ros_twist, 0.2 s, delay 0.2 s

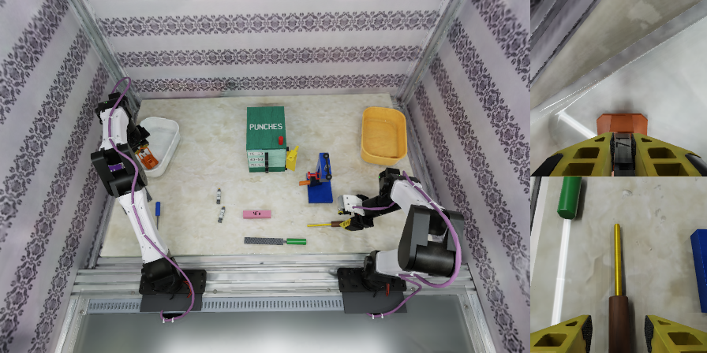R 181 -232 63, 0 67 -75, 100 1 1, 34. L 470 485 58, 8 10 -99, 70 -71 -1, 12. Camera -162 3 957, 49 1 -87, -1 -100 -2

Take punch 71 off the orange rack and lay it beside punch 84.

right_twist: {linear: {x: 0.000, y: 0.000, z: 0.000}, angular: {x: 0.00, y: 0.00, z: 0.00}}
right_gripper: {position: 0.035}
left_twist: {linear: {x: 0.038, y: -0.008, z: 0.142}, angular: {x: 0.38, y: -0.74, z: 0.03}}
left_gripper: {position: 0.010}
